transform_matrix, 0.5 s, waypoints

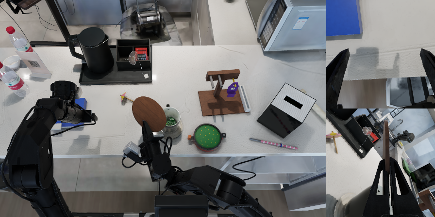R 340 98 181, 95 31 6, 14 -59 80, 4. L 393 340 118, 33 -4 -94, 0 -100 4, 86. Camera 2 28 918, 48 1 -88, 1 -100 0
right matrix: -0.279 0.144 0.949 0.340 0.747 -0.588 0.309 0.098 0.603 0.796 0.057 0.181; gripper: 0.004
left matrix: 0.945 -0.003 0.328 0.393 0.009 -0.999 -0.036 0.340 0.328 0.037 -0.944 0.118; gripper: 0.086

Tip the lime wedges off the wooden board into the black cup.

right matrix: -0.263 0.142 0.954 0.350 0.743 -0.601 0.294 0.090 0.616 0.786 0.053 0.187; gripper: 0.000
left matrix: 0.937 0.001 0.350 0.394 0.014 -0.999 -0.035 0.351 0.350 0.037 -0.936 0.115; gripper: 0.062
